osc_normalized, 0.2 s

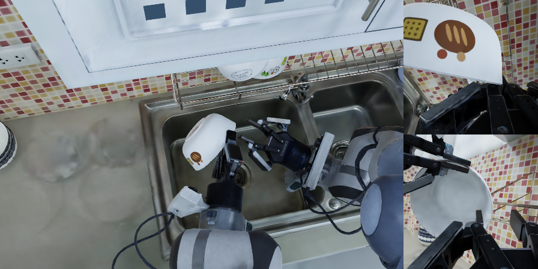R 478 -158 283, 49 79 36, 80 -58 19, 40. L 443 -106 349, 95 -32 -3, -5 -24 97, 6. Camera 141 18 1113, 38 -8 -92, -20 -98 0

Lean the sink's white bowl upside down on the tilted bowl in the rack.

[-0.046, -0.150, -0.034, 0.003, 0.004, 0.004, 0.08, 0.027, -0.017, 0.105, -0.001, -0.056, 0.043, 1.00]
